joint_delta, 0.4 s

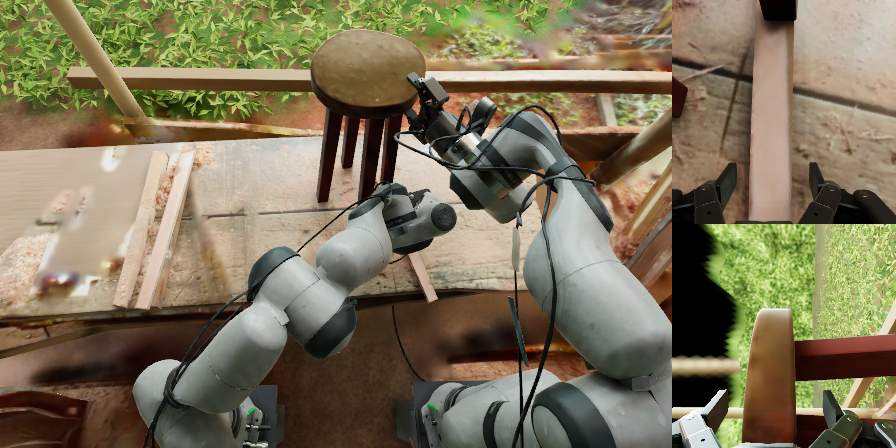R joints 22 -14 -11 -128 136 150 -54, 644 -143 534, 85 52 0, -1 0 -100, 89. L joints -50 51 2 -85 26 142 -85, 540 -214 17, 33 9 -94, 28 -96 0, 70. Camera 27 31 1206, 41 -2 -91, -2 -100 1

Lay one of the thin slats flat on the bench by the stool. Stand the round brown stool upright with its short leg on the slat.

R500500500500500500498499 L494460497465502493494499
